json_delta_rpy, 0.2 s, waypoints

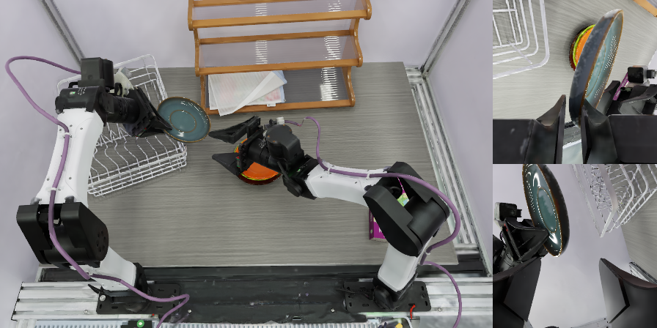R 328 101 203, 55 81 -21, -35 -1 -94, 63. L 362 228 241, 47 -43 -77, 30 -74 60, 12. Camera -154 5 958, 49 3 -87, 0 -100 -4

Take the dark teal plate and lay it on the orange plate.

{"right": {"position": {"x": 6.3, "y": 9.4, "z": 1.3}, "rotation": {"roll": 1.8, "pitch": 0.3, "yaw": 0.5}, "grip": 0.71}, "left": {"position": {"x": 0.0, "y": 0.9, "z": 1.0}, "rotation": {"roll": 0.5, "pitch": -0.3, "yaw": 0.0}, "grip": 0.00}}
